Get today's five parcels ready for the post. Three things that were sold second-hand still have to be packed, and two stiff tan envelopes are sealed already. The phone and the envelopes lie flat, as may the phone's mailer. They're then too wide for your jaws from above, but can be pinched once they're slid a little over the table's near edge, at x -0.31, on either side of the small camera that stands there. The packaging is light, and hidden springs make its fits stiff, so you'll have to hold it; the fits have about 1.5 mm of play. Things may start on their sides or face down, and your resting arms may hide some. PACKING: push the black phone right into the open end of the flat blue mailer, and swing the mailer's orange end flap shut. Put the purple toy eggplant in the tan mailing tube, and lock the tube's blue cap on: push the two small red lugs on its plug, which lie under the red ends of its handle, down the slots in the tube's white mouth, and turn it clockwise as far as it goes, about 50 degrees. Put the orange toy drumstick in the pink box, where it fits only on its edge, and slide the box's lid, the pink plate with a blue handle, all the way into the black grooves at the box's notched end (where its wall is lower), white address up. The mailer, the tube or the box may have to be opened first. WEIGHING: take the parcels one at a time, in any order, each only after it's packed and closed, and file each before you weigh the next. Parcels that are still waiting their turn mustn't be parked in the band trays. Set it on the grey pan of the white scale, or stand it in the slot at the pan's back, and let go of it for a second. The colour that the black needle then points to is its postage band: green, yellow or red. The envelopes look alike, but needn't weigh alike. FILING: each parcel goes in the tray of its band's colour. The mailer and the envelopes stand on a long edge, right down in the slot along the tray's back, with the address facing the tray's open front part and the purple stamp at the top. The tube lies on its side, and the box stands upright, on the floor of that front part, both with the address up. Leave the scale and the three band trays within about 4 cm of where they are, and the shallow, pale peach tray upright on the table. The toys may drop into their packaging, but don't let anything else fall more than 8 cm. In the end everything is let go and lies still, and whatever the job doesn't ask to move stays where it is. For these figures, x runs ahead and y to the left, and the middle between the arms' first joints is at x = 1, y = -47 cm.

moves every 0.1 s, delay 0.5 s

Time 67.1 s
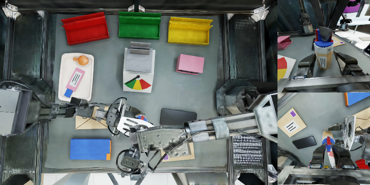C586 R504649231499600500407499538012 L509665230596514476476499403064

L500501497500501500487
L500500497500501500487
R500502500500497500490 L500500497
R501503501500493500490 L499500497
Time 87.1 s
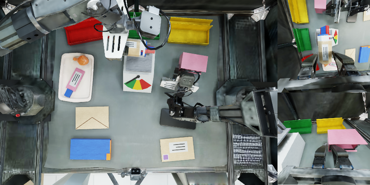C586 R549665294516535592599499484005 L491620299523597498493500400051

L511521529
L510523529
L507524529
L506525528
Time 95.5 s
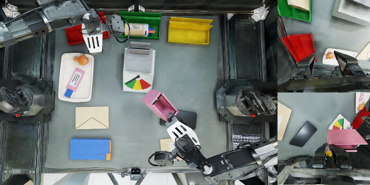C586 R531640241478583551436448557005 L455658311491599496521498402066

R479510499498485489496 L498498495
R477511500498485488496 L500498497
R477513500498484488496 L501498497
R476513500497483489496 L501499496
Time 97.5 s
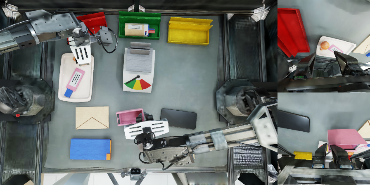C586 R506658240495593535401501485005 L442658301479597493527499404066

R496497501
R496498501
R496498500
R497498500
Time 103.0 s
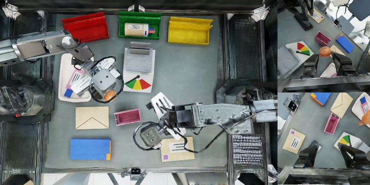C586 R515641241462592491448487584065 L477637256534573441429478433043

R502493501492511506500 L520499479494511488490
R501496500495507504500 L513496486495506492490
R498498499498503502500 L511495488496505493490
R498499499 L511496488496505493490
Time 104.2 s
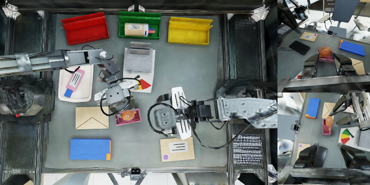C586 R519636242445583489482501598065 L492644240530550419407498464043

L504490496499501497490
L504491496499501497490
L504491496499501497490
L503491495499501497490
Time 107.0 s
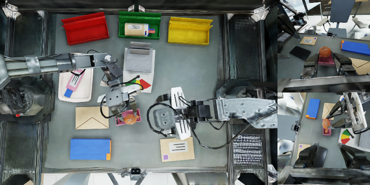C586 R518636242445583489482501598065 L494646236530545416405506470043

L497512503499499502518
L496511503499499503518
L496511504499498503512
L496510504499498503500
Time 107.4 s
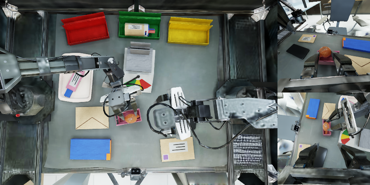C586 R518636242445583489482501598065 L494653236529545416405506470043

L497508503
L498505502
L500502500
hold
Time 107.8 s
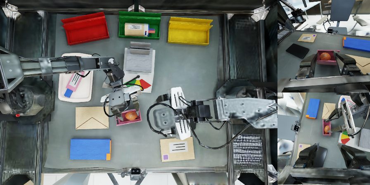C586 R518636242445583489482501598065 L494654236530545415405506470059

hold
L498487505
L496474509
L485472514506504499500
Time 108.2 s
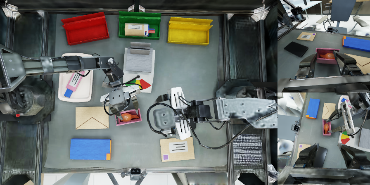C586 R518636242445583489482501598065 L494656237530545416405503468060

L476475516512507497500
L467486516516510497495
L462497514518510499495
L474499509513507499500
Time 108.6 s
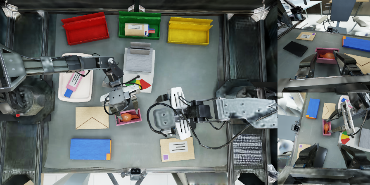C586 R518636242445583489482501598065 L493656238529545415405502468060

L474500509513507498500
L468503511516509498500
L476501509512507499500
R493510498 L475501510513507499494
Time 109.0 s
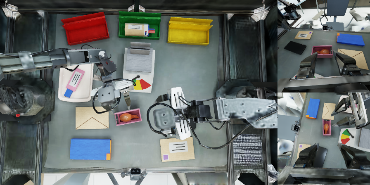C586 R518636242445583489482501598065 L484651243523555420403506477057

R485521497 L469504512515509499494
R487517497 L477501509512506498500
R485518497500499501500 L475503509512507499500
R482521496 L468505511515509499500
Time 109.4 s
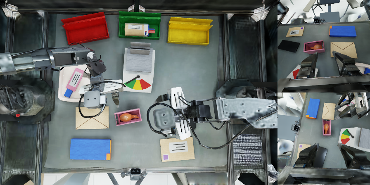C586 R518636242445583489482501598065 L474652246515568428401509488055

R486514496 L477503509512507499500
R484516496500499502500 L475503509513508498494
R480519496 L469505510516510499494
R485514497 L477504506512508499500
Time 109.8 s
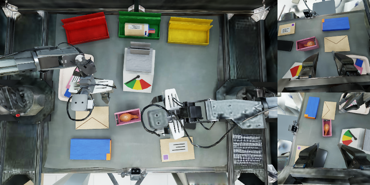C586 R514642241445583489482501598065 L465653249510578438401511498050

R492505498 L475504507512508499500
R496498499 L469506510515510499500
R497497499 L477504507512508499500
R498497500 L475505508513509500495
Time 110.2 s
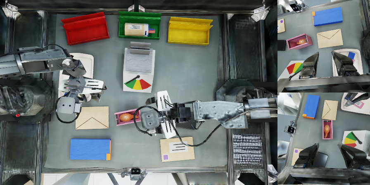C586 R509649240445583488481501598065 L455655253506586450401511507046

R498497500 L469507511515510500495
R499498500 L477505507512508500500
R499497499 L478505508511507500500
L477506508512506500500
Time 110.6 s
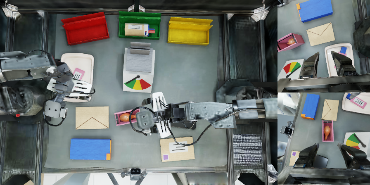C586 R507652239445582488480501598065 L445656256503593464402510518044

L477505509512507500500
L485504505508505501500
L488504505507504501500
L488504505506504501500
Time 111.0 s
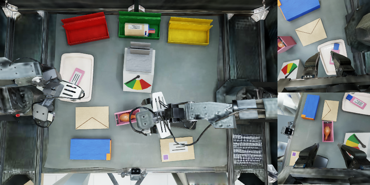C586 R506652239444582488480501598065 L436658259501597478405507529040

L489504504506504500500
L490503504506503501500
L492502504505503500500
L492503503505503501500
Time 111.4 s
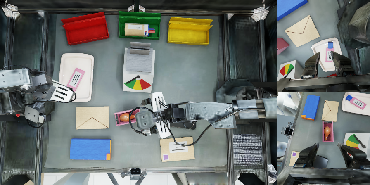C586 R506652239444582488480501598065 L429659261500599489407504536040

L492503503504503501500
L493503503504503501500
L495503503503502501500
L497503501502502502500
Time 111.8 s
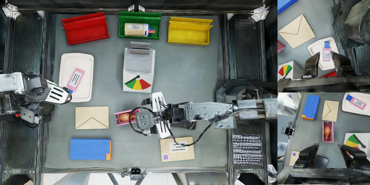C586 R506652239444582488480501598065 L425660262500600495408502539040

L499502501
hold
hold
hold
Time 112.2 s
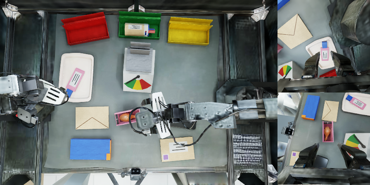C586 R506652239444582488480501598065 L422660263501600499409501541040

R495510500501501500500 L502513499501499501500
R490520499 L504524498502499500500
R487524497 L504527498
R487523497 L502525499
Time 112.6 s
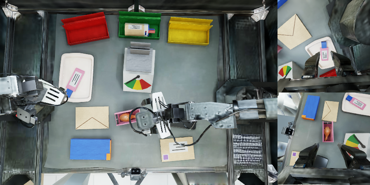C586 R506651239444582488480501598065 L422660264501600500409500542040

R488522498 L500522501
R488521498 L500520501
R488520497 L501516501
R488518497 L500513501
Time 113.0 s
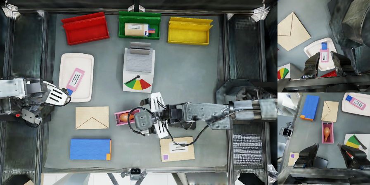C586 R504654239443582489480499598065 L422665263500600502409499541040

R492513498 L499508500
R496509499 L499504500
R499504499
R500504499
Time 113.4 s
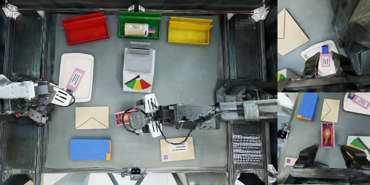C586 R500660238443582489481500598065 L423673263500600502409499542040

R500505499500500500476 L499501501500500500461
R500504499500500500476 L499500501500500500461
R500502500500500500487 L500500500500500500475
R500501501500500500489 L499500500500499501476
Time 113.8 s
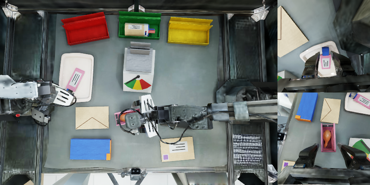C586 R497663238443582489481500598065 L423675263500600502409499541040

R501502500500500500489 L500500500500500500476
R501502500500500500489
R502502501 L501485500
R502502500 L501471499
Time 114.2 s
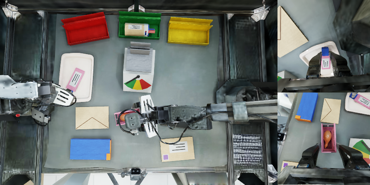C586 R497663238443581489481500598053 L423675263500600502409499541025

R502503501 L505463490500505499490
R502503501 L509463481499510499490
R502502501 L510468478499511499490
R502501500 L512470476500515498490
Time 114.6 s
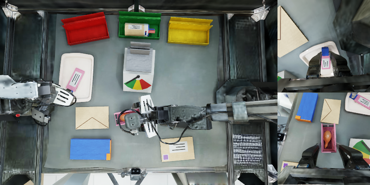C586 R497663238443581489481500598053 L422675263499600502409498541025

R502503500 L515470473500519498490
R502502501 L516473472499521498490
R502502500 L517478474499522499490
R502501501 L519484476499522499490
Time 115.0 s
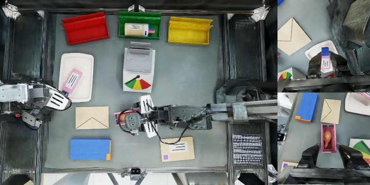C586 R497663238442581489481500598053 L422665259498600502412497548025

R502501500 L519488477499522499490
L521494477499522499490
L522497477499522499490
L524502475499522499490
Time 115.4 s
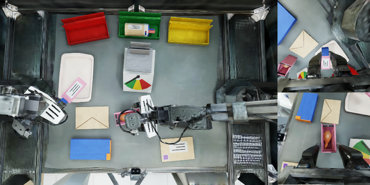C586 R497663237442581489481500598053 L426656251499600503425497566025

L526504472499521499490
L519502479498514498490
L516502481498511498490
L516502482499510498490
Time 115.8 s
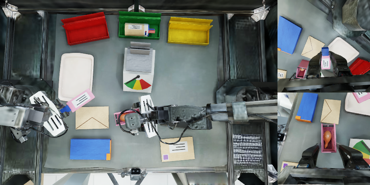C586 R497663237442581489481500598053 L431654244498600503446497584025

L516502480499510498490
L515502482499509498490
L514500486499507498490
L511498489499505498490
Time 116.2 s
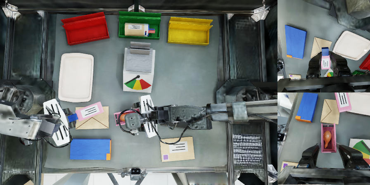C586 R497663237442581489481500598053 L438656236498600502466497594025

L509499492499503498490
L507501493499503498490
L507503494499503498490
L506504494499502498490
